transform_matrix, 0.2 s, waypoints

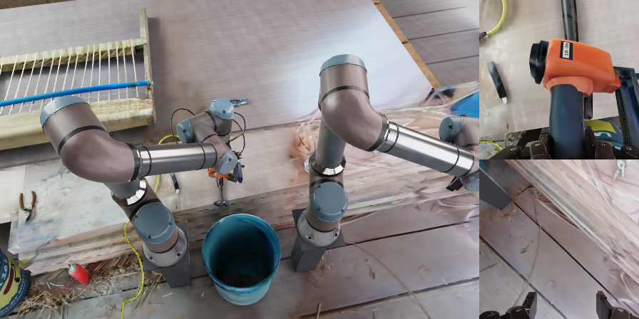R 31 -728 288, 0 0 -100, 73 -69 0, 68. L 260 71 175, -11 14 -98, -11 -99 -13, 43. Camera -491 78 1363, 55 -7 -83, -13 -99 0
right matrix: 0.688 0.726 0.000 0.031 0.726 -0.688 -0.003 -0.728 -0.002 0.002 -1.000 0.288; gripper: 0.068
left matrix: 0.987 -0.115 -0.112 0.260 -0.099 -0.985 0.138 0.071 -0.126 -0.126 -0.984 0.175; gripper: 0.043

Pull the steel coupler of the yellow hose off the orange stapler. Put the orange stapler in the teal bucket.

right matrix: 0.688 0.725 -0.001 0.031 0.725 -0.688 -0.003 -0.727 -0.002 0.001 -1.000 0.288
left matrix: 0.809 -0.579 -0.106 0.150 -0.551 -0.808 0.209 0.025 -0.207 -0.111 -0.972 0.173; gripper: 0.004
